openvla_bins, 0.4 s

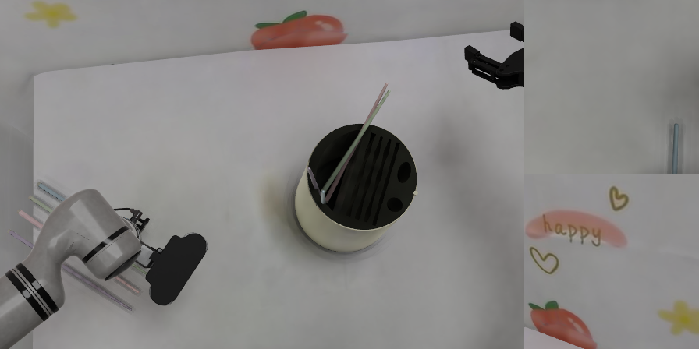R 297 -164 699, -38 -57 73, 88 -46 10, 62. L -212 106 885, -15 13 98, -53 82 -19, 19. Camera 902, 0 -23 -97

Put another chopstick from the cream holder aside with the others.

128 128 128 128 128 128 255 145 111 95 126 141 118 82
